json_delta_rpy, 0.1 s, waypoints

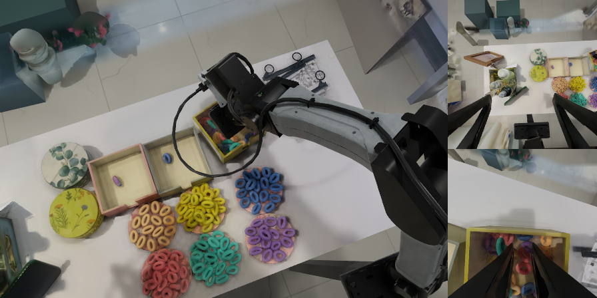R 433 -108 35, 39 17 -90, 34 -94 -2, 29. L 279 350 319, 48 -1 -88, -3 -100 -1, 98. Camera 150 -4 759, 28 -10 -96, -35 -94 0

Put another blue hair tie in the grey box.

{"right": {"position": {"x": 7.1, "y": -3.1, "z": 6.4}, "rotation": {"roll": 0.6, "pitch": -0.9, "yaw": -0.7}}, "left": {"position": {"x": 0.1, "y": 0.0, "z": 0.2}}}
